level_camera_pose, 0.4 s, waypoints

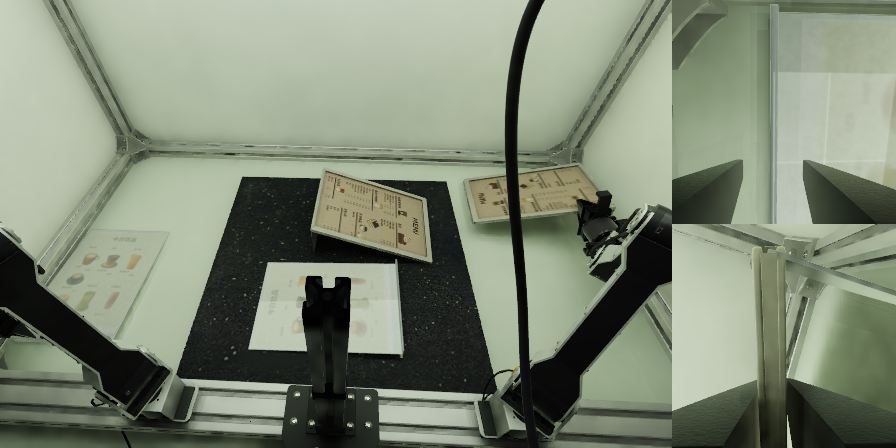R 575 579 582, 12 18 98, 23 95 -21, 9. L -582 635 302, 0 100 -5, 5 5 100, 30. Camera 684, 0 74 67, 100 0 0
R644645395512518598523595479009 L355659325500600495505505600030

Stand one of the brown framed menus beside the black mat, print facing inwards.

R644639396512513598528595484000 L355659325500600496504504600030
